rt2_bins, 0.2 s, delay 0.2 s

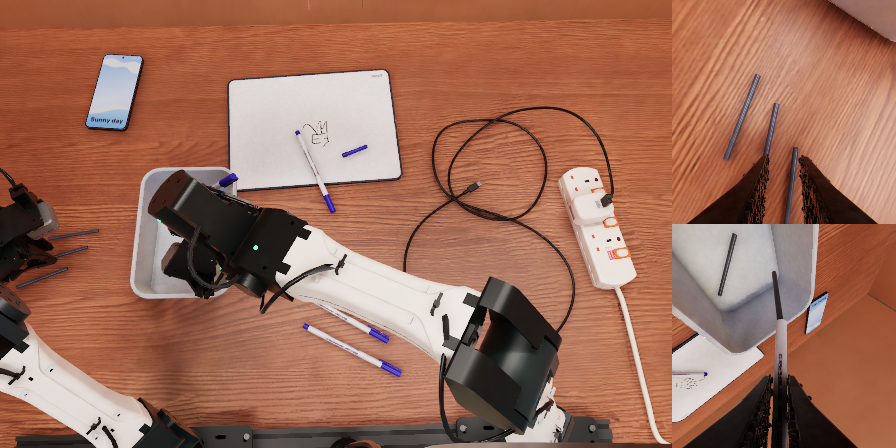R 318 201 184, 60 42 -68, 13 79 60, 8. L 296 467 49, 13 -44 -89, -89 -45 9, 19. Camera 7 24 905, 35 -1 -93, -3 -100 0

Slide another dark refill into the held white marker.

0 128 128 126 120 128 128 250 126 132 125 129 128 128 204
